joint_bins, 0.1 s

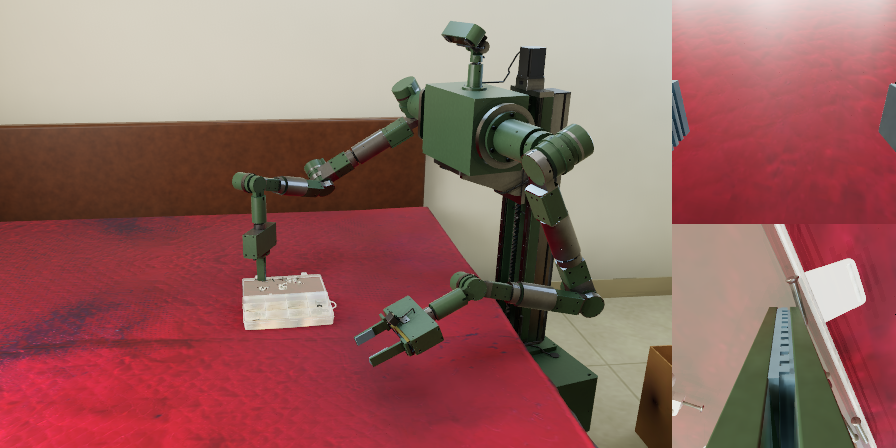R joints 148 -77 -129 -62 44 102 64, 556 -226 19, 2 8 -100, -60 -80 -8, 0. L joints -63 -90 102 -130 20 37 -16, 464 391 91, 93 -1 -38, -1 -100 1, 86. Camera 983 1618 874, -32 -88 -34, -94 34 0

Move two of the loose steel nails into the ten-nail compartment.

128 128 128 128 128 128 128 0 128 128 128 128 128 128 128 255
